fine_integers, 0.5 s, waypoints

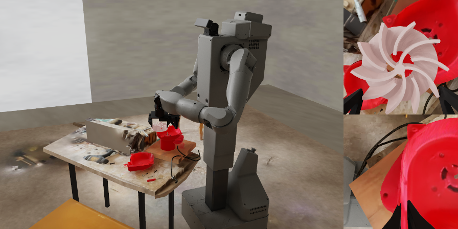R 283 -79 162, 0 67 -75, 100 1 1, 7. L 432 19 231, -8 -31 -95, -95 32 -2, 88. Camera 967 1697 949, -32 -88 -34, -94 34 0
28340,-7874,16162,-17851,-18127,-6885,723,43225,1894,23148,16725,-23402,2948,8829

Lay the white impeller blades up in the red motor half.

28349,-7886,16150,-17868,-18131,-6907,0,37451,457,21686,17589,-22806,2947,7728
